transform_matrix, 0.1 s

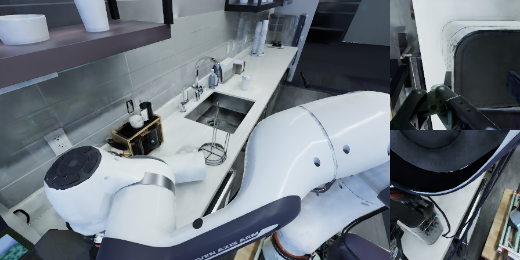R 396 383 235, 15 0 -99, 99 0 15, 70. Camera 127 423 757, 45 -65 -61, -82 -57 0
matrix: 0.001 0.989 0.148 0.396 1.000 -0.001 -0.003 0.383 -0.003 0.148 -0.989 0.235; gripper: 0.070

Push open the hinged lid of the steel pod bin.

matrix: -0.009 0.990 0.139 0.396 1.000 0.010 -0.005 0.380 -0.006 0.139 -0.990 0.224
